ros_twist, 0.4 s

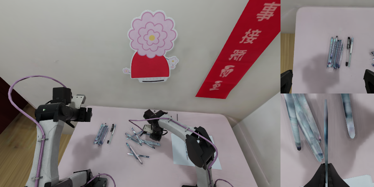R 282 -69 64, -6 -10 -99, 94 -33 -2, 2. L 276 361 312, 48 3 -88, 4 -100 -1, 90. Camera -45 42 896, 65 3 -76, 7 -100 3

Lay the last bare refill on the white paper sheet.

right_twist: {linear: {x: -0.028, y: -0.084, z: 0.008}, angular: {x: 0.04, y: -0.05, z: -0.67}}
right_gripper: {position: 0.001}
left_twist: {linear: {x: 0.000, y: 0.000, z: 0.000}, angular: {x: 0.00, y: 0.00, z: 0.00}}
left_gripper: {position: 0.090}
